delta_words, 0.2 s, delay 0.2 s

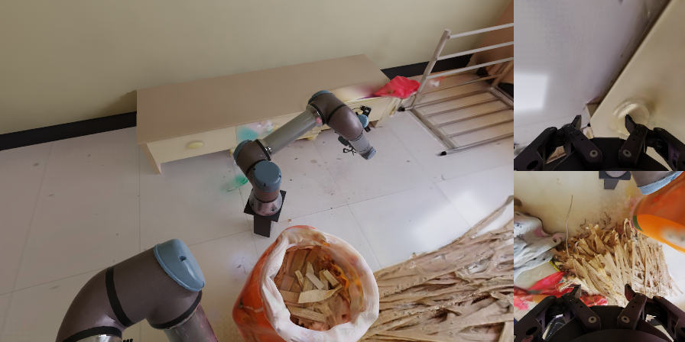R 151 618 -322, 47 87 -14, 27 1 96, 88. L 694 1162 1255, 40 63 67, -57 -40 72, 87. Camera 1349, 0 81 59, 100 0 0

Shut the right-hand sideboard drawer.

R open 1 L left 2 down 1 away 7 tipaway 0 close 1
